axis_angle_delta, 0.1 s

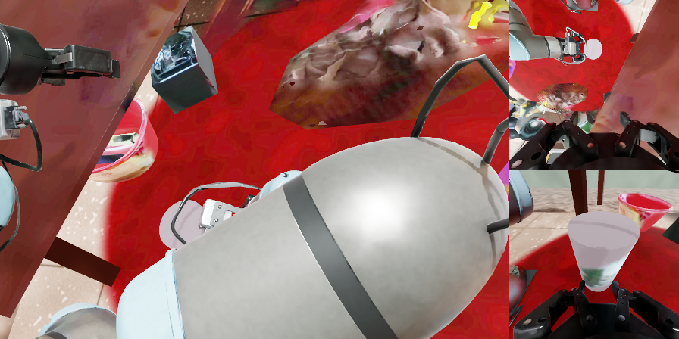R 251 257 38, 2 65 -76, 100 -3 0, 59. L 365 316 409, 47 1 -88, -3 100 0, 88. Camera 1 -203 868, 39 44 -81, 18 -90 -40

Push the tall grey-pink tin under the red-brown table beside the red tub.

right position: 0.3 2.6 0.0; rotation: 0.74 0.07 -0.66 1.1; gripper: 5.8
